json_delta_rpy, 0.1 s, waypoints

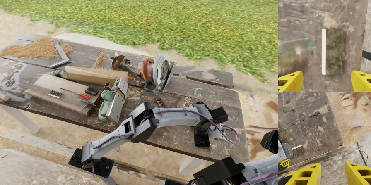R 203 -435 266, 47 -13 -87, -27 -96 -1, 29. L 258 -262 60, 5 -33 -94, -99 -11 -1, 59. Camera -107 -44 777, 60 19 -78, 30 -95 0

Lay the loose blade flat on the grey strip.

{"right": {"position": {"x": 0.0, "y": 0.3, "z": 0.0}, "rotation": {"roll": 0.0, "pitch": 0.1, "yaw": -0.1}}, "left": {"position": {"x": -7.0, "y": 4.0, "z": 12.5}, "rotation": {"roll": 0.8, "pitch": 1.1, "yaw": -1.2}}}
